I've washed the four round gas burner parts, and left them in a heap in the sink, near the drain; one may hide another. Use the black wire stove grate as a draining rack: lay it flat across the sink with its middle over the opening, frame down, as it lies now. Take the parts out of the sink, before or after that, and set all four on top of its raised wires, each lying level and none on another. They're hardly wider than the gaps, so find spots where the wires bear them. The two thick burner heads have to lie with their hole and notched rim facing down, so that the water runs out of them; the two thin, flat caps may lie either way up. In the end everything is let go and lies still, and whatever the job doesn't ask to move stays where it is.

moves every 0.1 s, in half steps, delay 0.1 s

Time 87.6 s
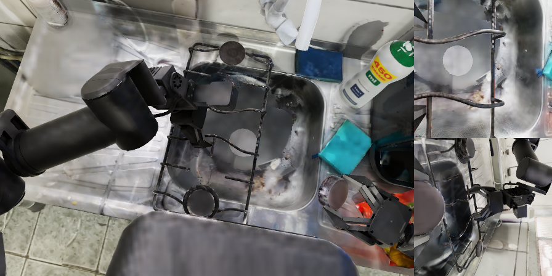C575 R564660266421526556558500582065e595625153 L511683304551585488481497402087e414637268

L547512514506498497490e542522498
L520526508
L502526510
L502514512
L501504508
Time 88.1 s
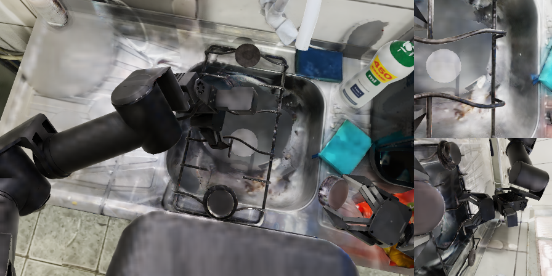C575 R564660266421526556558500582065e595625153 L519689305551585490481500402087e422641269

L499502506
L497502507
L497502505
L495502505
L495502505
L497502505
L497502505
L495502505
L495502505
L495502505
L497502505
L497502505
L495502507500498500514
L495502507500498500514
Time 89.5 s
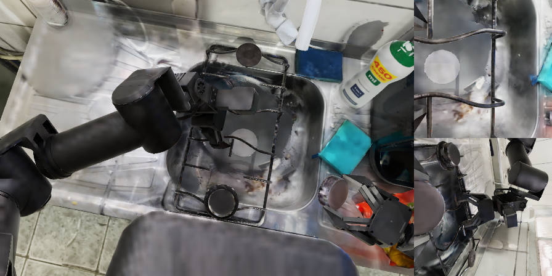C575 R564660266421526556558500582065e595625153 L520689306552585490481500402087e422641268

L479484510500498500518
L466460514502498498510
L458440506504504499500
L456432494504510501500
L471438455505528503490
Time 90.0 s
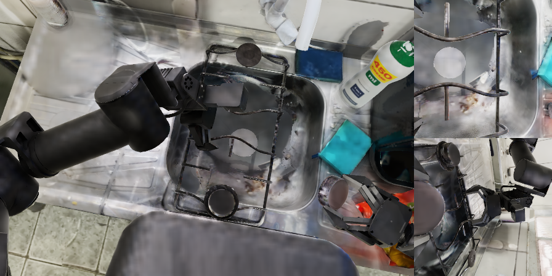C575 R564660266421526556558500582065e595625153 L513683304551585487478499402106e417638269

L483450422507542505490
L491460400507550505484
L490462400507550505489
L490462402507550507486
L492462402507550507491
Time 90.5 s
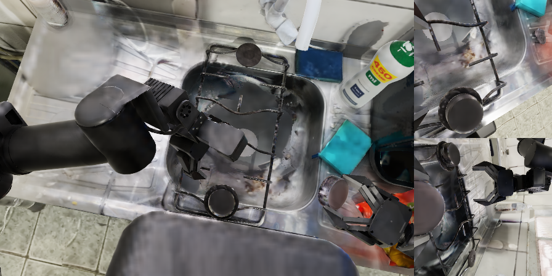C575 R564660266421526556558500582065e595625153 L509672281539588472443499418087e410631272

L496466421507540503490
L497472440506530501494
L499484472504516501500
L501492494502506500500
L503496506
